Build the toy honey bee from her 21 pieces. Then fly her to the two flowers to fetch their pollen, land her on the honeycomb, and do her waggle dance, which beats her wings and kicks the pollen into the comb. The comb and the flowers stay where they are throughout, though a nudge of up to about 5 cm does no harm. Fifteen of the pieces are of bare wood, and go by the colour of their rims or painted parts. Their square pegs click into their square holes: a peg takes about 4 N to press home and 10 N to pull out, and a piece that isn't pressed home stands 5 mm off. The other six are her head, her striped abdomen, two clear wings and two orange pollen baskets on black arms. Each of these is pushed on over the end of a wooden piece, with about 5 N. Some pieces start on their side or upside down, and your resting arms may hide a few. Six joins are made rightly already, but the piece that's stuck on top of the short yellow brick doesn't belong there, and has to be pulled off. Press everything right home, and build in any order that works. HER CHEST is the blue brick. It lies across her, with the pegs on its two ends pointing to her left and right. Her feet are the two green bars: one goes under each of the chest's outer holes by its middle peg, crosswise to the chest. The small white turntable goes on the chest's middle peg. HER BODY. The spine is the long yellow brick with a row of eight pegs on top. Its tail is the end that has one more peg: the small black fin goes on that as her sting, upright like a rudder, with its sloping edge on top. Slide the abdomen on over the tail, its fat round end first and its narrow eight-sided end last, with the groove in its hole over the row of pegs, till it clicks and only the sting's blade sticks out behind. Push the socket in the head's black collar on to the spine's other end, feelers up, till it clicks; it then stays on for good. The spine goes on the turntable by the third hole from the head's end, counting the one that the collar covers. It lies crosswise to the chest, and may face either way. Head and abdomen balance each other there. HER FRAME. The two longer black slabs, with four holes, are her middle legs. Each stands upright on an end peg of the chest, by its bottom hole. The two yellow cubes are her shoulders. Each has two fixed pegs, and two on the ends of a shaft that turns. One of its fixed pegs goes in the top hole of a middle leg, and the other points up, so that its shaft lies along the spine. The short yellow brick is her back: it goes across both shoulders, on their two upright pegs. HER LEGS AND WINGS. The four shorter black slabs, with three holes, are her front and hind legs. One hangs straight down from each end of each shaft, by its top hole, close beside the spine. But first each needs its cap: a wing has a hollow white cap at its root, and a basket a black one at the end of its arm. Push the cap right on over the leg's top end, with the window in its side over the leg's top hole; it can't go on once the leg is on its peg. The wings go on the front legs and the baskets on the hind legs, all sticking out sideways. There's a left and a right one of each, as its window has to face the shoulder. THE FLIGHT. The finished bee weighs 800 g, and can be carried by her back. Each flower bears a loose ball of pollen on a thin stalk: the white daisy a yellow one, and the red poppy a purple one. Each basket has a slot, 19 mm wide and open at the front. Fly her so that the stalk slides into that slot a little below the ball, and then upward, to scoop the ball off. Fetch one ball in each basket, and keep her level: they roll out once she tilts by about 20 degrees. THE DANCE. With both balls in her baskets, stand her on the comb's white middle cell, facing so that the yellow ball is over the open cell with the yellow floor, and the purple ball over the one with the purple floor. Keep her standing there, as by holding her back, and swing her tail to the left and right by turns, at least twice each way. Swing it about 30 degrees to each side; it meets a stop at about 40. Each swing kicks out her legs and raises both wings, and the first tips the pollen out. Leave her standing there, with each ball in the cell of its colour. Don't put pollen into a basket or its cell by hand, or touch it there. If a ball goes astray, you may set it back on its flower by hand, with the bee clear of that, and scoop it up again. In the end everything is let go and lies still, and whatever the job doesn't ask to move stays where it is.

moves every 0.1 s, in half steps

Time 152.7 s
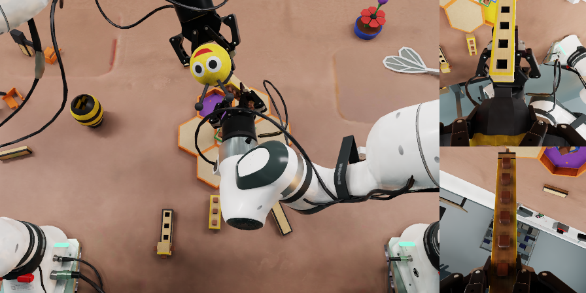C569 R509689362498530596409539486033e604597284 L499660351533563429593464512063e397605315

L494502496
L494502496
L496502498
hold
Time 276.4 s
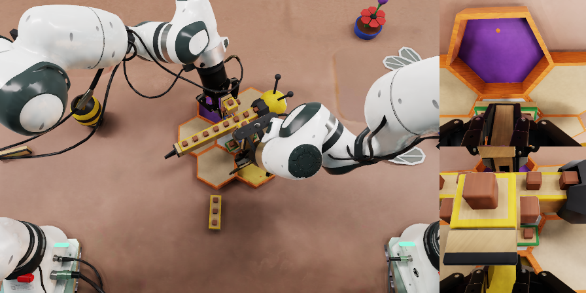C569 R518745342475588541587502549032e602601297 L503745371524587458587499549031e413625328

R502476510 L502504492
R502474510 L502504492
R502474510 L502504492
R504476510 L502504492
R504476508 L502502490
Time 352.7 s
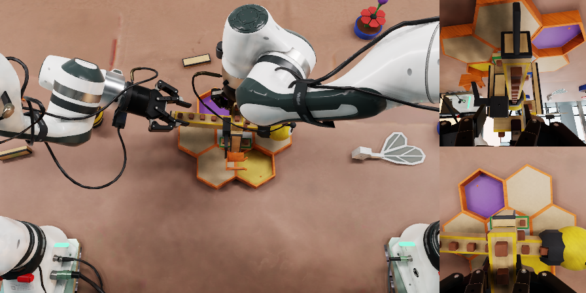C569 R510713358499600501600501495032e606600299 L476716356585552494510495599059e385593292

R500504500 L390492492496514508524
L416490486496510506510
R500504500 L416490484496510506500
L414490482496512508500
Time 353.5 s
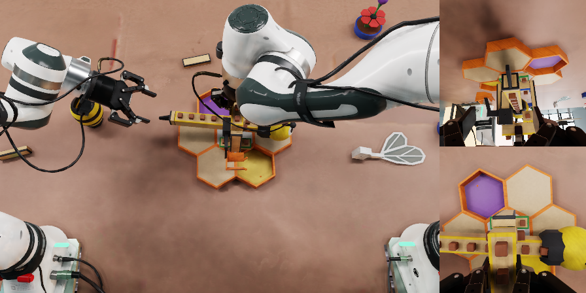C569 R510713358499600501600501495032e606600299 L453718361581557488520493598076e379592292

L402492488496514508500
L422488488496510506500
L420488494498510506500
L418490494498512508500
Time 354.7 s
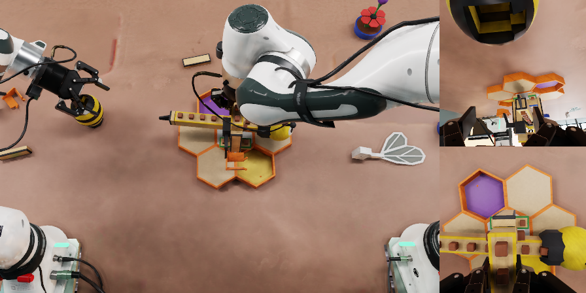C569 R510713358499600501600501495032e606600299 L420718367575564481531492595076e373592294

R500504500 L404508504496516508500
L422508500496514506500
L420506502496514506500
L416508500496516506500
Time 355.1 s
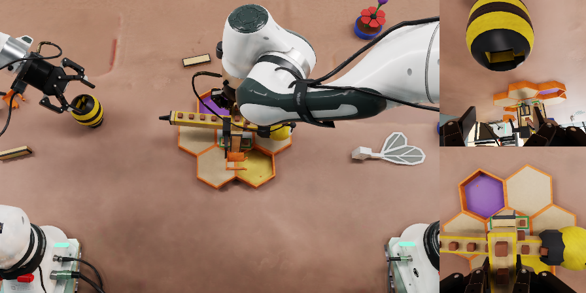C569 R510713358499600501600501495032e606600299 L407719370572566479536491593076e371593297

L404506502496518508500
L420504500494514506500
L416504502494514506500
L412506502494516508500
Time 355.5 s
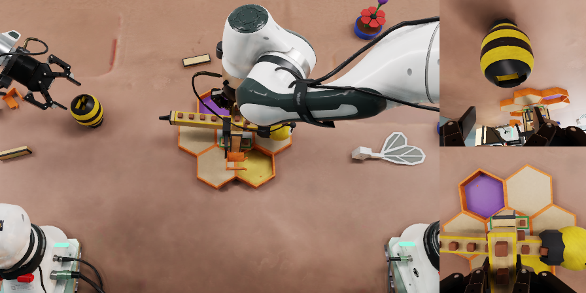C569 R510713358499600501600501495032e606600299 L396719372569568476541491591076e369595301

L402508502496518510500
L420504500494514508500
L418504500494514506500
L412504500494514506500
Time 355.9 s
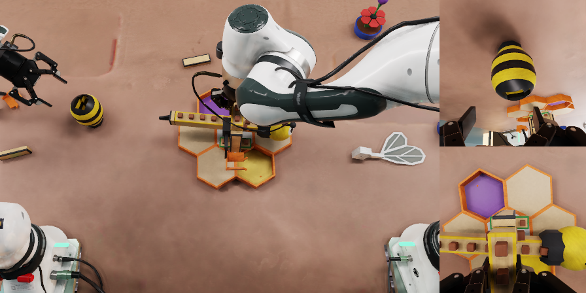C569 R510713358499600501600501495032e606600299 L385720375566571474545491589076e367596305

L400506502494516508500
L416504498494514508500
L414504500494514508500
L410504500494516508500
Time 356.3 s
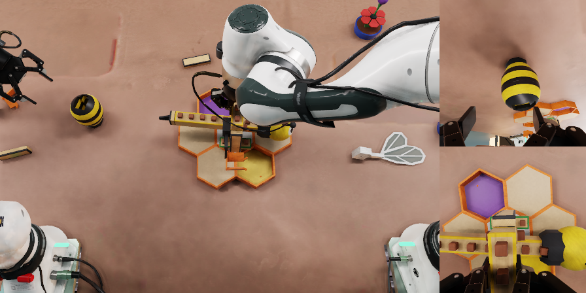C569 R510713358499600501600501495032e606600299 L373721377562573472549491586076e364598309

L400504502494516508500
L418502498494514506500
L412504500494514508500
L408504500494514508500
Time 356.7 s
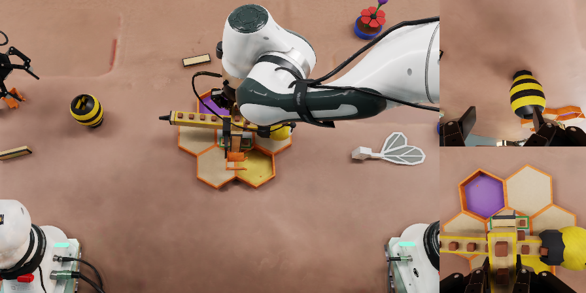C569 R510713358499600501600501495032e606600299 L362722380559575470554491584076e362601313

L398504502494516510500
L416500498492512508500
L412502498492514508500
L408502498492514508500
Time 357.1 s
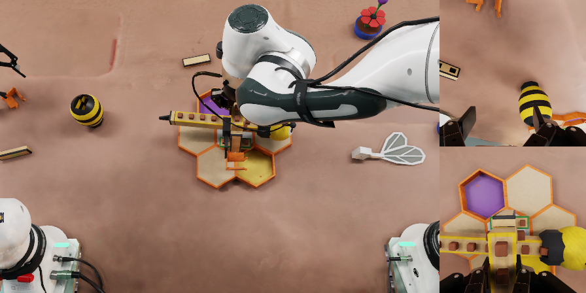C569 R510713358499600501600501495032e606600299 L351723382555577469558492581076e359604317

L396502502494516508500
L414500498492512508500
L410502498492512508500
L406502500492514508500
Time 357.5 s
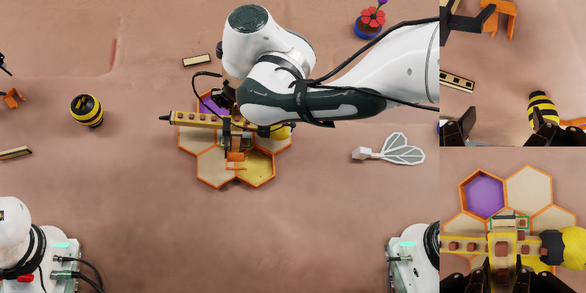C569 R510713358499600501600501495032e606600299 L340724385552579467562492578076e356607321

L396502502494516508500
L414500498492512508500
L410500498492512508500
L406500500492514508500
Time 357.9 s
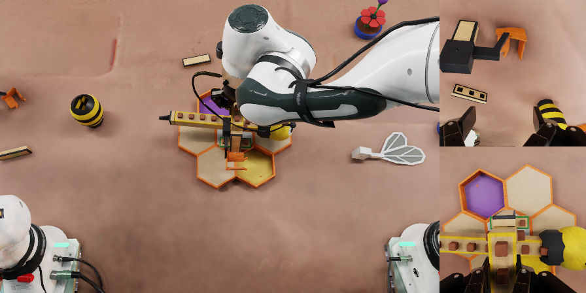C569 R510713358499600501600501495032e606600299 L330725387549580466565493576076e354611325

L400500502492514510500
L414498498492512508500
L420498496492510508500
L428498494492510508500
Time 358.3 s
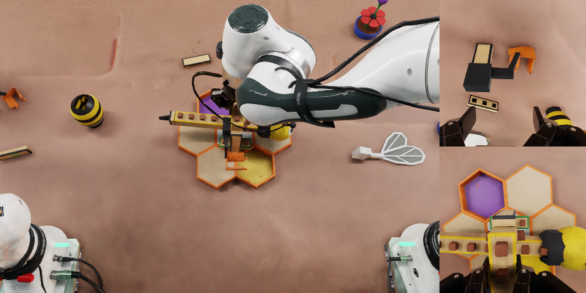C569 R510713358499600501600501495032e606600299 L318725390545582465569493572076e350616328

L434496492492510508500
L440496490492508506500
L446494488492506506500
L452494486490506506500
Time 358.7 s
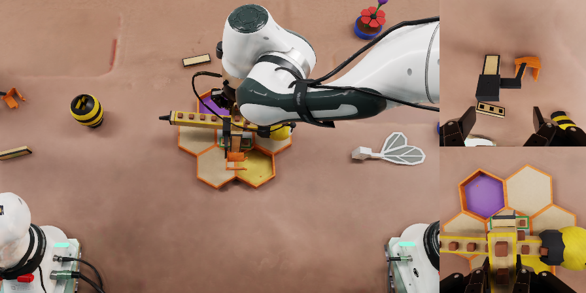C569 R510713358499600501600501495032e606600299 L312726391543583464571494570076e348619330

L456494486490506506500
L458494486490506506500
L460494486490506506500
L458494484492506506500
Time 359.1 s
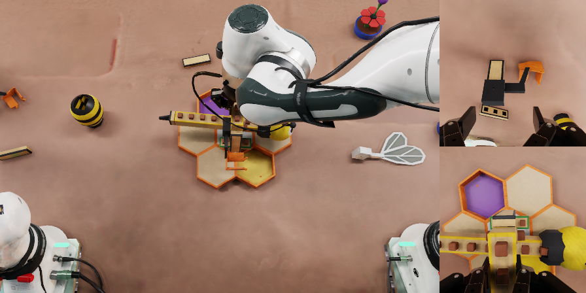C569 R510713358499600501600501495032e606600299 L309726392541584463572495569076e347621331

L464492482492504504500
L470492480490504504500
L474492478490502504500
L478492478490502504500
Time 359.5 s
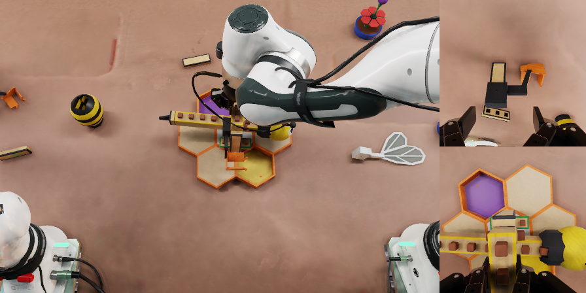C569 R510713358499600501600501495032e606600299 L308726393541584463573494569076e346622332

L478492478490502504500
L480492478490502504500
L482492484492502504500
L488496490
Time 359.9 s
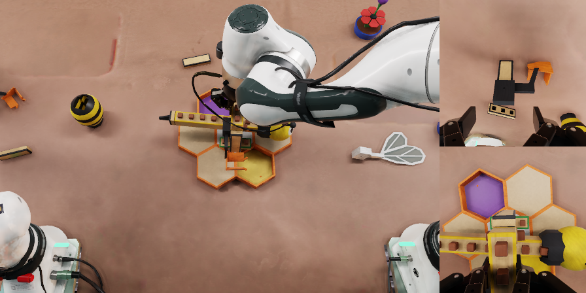C569 R510713358499600501600501495032e606600299 L305725390539583460574498568076e345622332

L496498496
hold
hold
hold
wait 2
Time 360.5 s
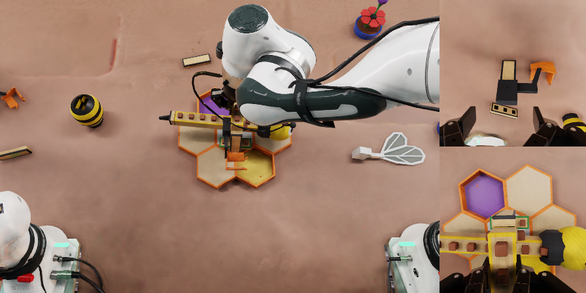C569 R510713358499600501600501495032e606600299 L305725390539583459574499567076e345623332

hold
hold
hold
hold
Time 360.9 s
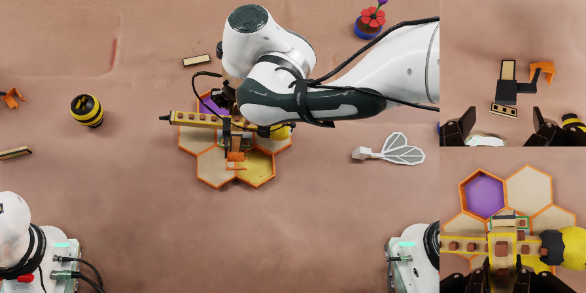C569 R510713358499600501600501495032e606600299 L305725390539583459574499568076e345623332

hold
L504514492
L508530484502502498500
L514544478
L520554474
L522554474
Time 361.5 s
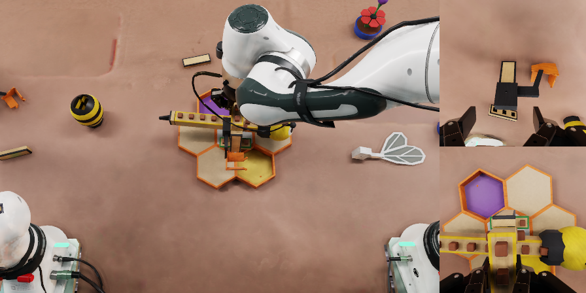C569 R510713358499600501600501495032e606600299 L306729388539582459573499568076e345623332

L522548474
L520536478
L516528480
L516522484
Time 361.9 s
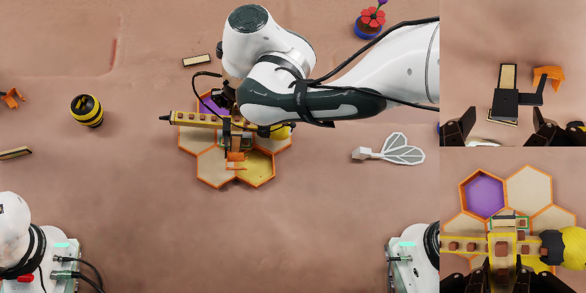C569 R510713358499600501600501495032e606600299 L308736386539582458573500568076e346623333

L514518484506502498500
L514516486506502498500
L514514484506502498500
L516516484506502498500
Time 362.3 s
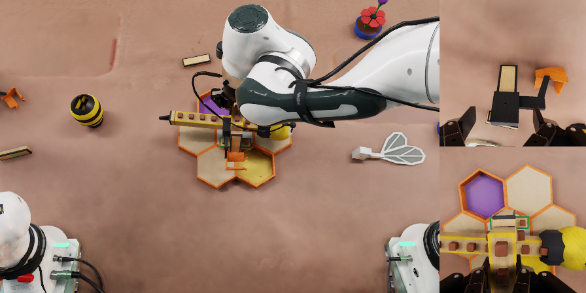C569 R510713358499600501600501495032e606600299 L309738385539582458573500568076e346623333

L514512486506504498500
L514506490506504498500
L512502492506504498500
L510500492506502498500
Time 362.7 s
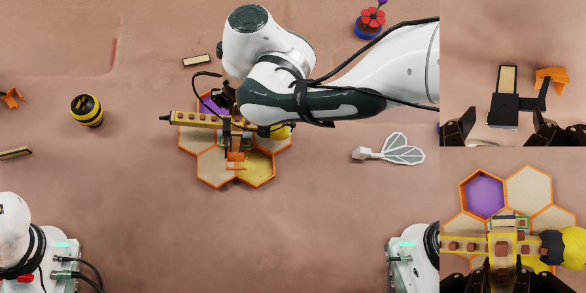C569 R510713358499600501600501495032e606600299 L310739384539581457573500568076e346623333

L508500492506502498500
L508500492506502498500
L508498490506502498500
L508498492
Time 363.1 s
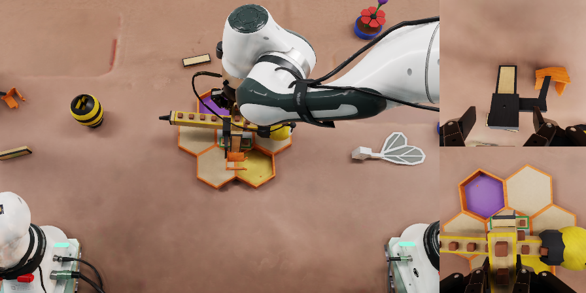C569 R510713358499600501600501495032e606600299 L310740384539582458574499567076e347622332

L506496494
L504498498
hold
L500502504
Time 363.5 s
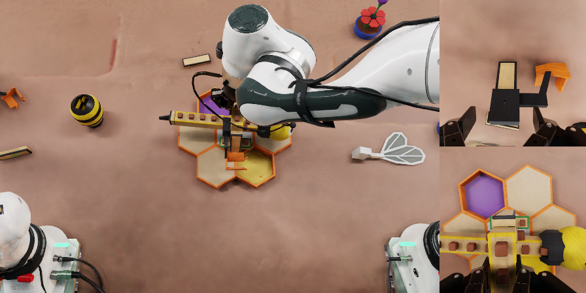C569 R510713358499600501600501495032e606600299 L311739382539582459574498567076e347620331

L500504504
L500504506
L500504504
L498504504
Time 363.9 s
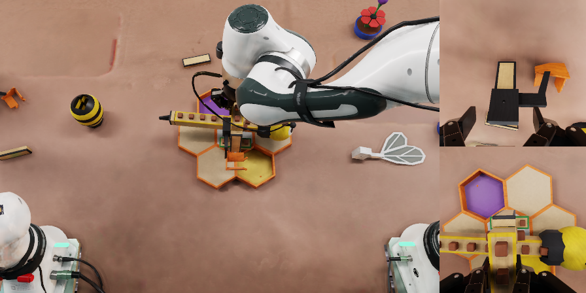C569 R510713358499600501600501495032e606600299 L311739383539583459574498567076e347620331

L498504504
L498504502
L498504502
L498504502
L498504502
L498502504
L498502504
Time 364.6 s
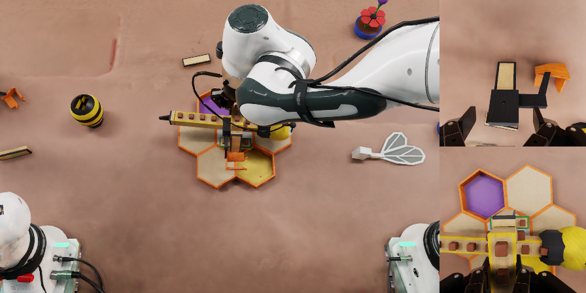C569 R510713358499600501600501495032e606600299 L311739383540582459574497567076e347620331

L496500504
L496498504
L496498504
L498498504
hold
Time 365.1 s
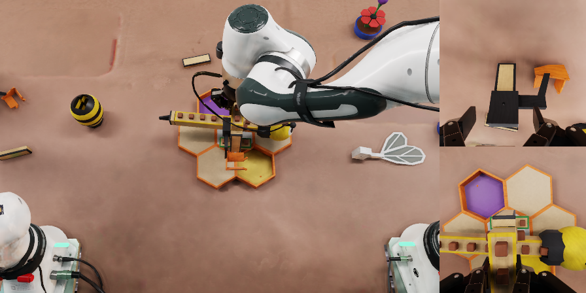C569 R510713358499600501600501495032e606600299 L311739383539583460574497567076e347620331

hold
L500500498498500500460
L502500498498500500460
L502498498500500500460
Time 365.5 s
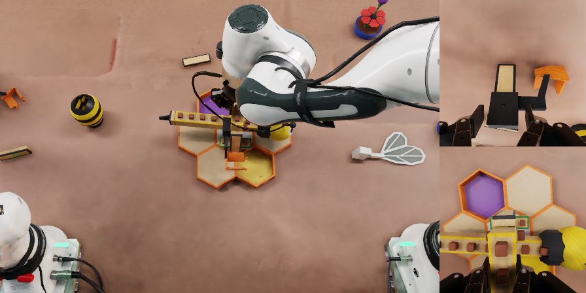C569 R510713358499600501600501495032e606600299 L311739383539583460574498567049e347621332

L502498498500500500460
L502496498500500500460
L502496498500500500462
L502496498500500500462
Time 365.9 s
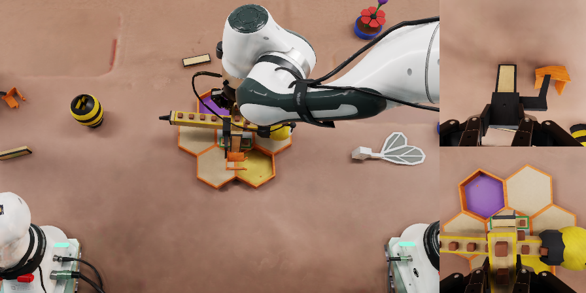C569 R510713358499600501600501495032e606600299 L311739383539583460574498567038e347621332

L502496498500500500462
L502498498
L502498498
L502498498
L502498498
L502498498
L502498498
L502498498
L502498498
L500498496
L500498496
L500498496
L500498496
L500498496
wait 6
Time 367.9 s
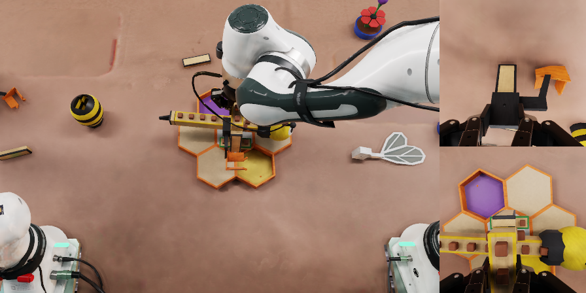C569 R510713358499600501600501495032e606600299 L311739383539582459574498567038e347620331

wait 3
L500476504
L502452506
L526444520502498500490
L548446536504498500490
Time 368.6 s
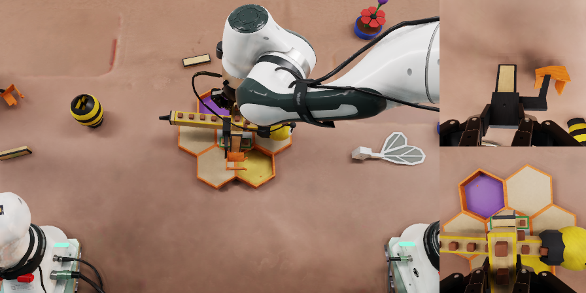C569 R510713358499600501600501495032e606600299 L312734384540583461574496567038e348618330

L570466550506496500490
L590486558506492500490
L598500558506490498490
L572508544504490500490
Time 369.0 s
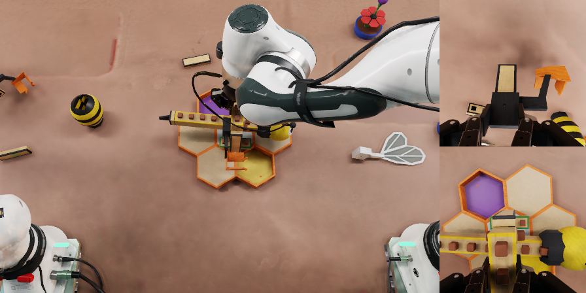C569 R510713358499600501600501495032e606600299 L323730391540584463574494567038e352616329

L568510542506490500490
L570506544506490500490
L580504550508488498490
L568502542506490500490
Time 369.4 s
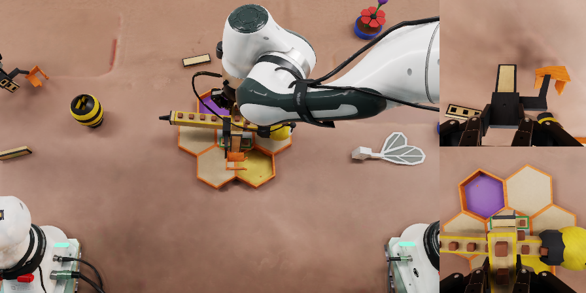C569 R510713358499600501600501495032e606600299 L333731397542584466572491569038e355615329

L574500540506488500490
L578500542506488500490
L588500544506486498490
L572500536506488498490
